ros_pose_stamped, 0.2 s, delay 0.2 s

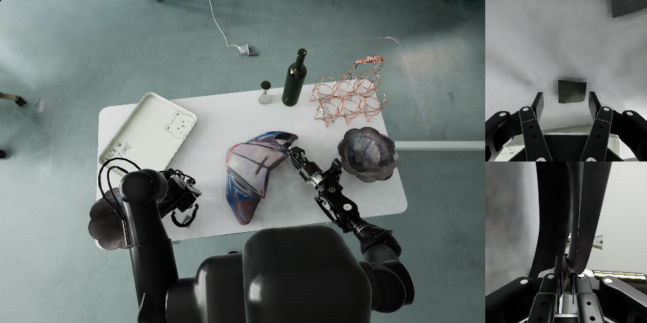R 478 -148 66, 86 47 -20, 19 6 98, 10. L 347 292 14, 30 23 -92, -63 77 -1, 61. Camera 74 49 1166, 31 -1 -95, -8 -100 -1
right_pose: {position: {x: 0.4784, y: -0.1475, z: 0.0656}, orientation: {x: 0.410, y: 0.656, z: 0.552, w: 0.313}}
right_gripper: {position: 0.0100}
left_pose: {position: {x: 0.3474, y: 0.2915, z: 0.0142}, orientation: {x: -0.331, y: 0.923, z: 0.061, w: 0.184}}
left_gripper: {position: 0.0610}

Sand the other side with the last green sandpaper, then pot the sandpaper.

right_pose: {position: {x: 0.4745, y: -0.1495, z: 0.0567}, orientation: {x: 0.413, y: 0.664, z: 0.543, w: 0.308}}
right_gripper: {position: 0.0000}
left_pose: {position: {x: 0.3451, y: 0.2936, z: 0.0140}, orientation: {x: -0.333, y: 0.923, z: 0.064, w: 0.183}}
left_gripper: {position: 0.0603}
